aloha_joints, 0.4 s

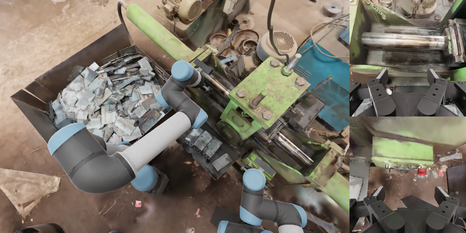R joints -164 -119 146 -127 -111 31, 258 -183 162, 26 -30 -92, -32 -92 21, 85. L joints -199 -98 116 -139 -95 -2, 531 244 315, 45 -24 -86, -33 -94 9, 68. Camera 22 142 1153, 32 17 -93, 46 -89 -1
[-3.466, -1.713, 2.032, -2.421, -1.652, -0.036, 0.80, -2.859, -2.081, 2.549, -2.216, -1.938, 0.543, 1.00]

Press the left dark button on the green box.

done
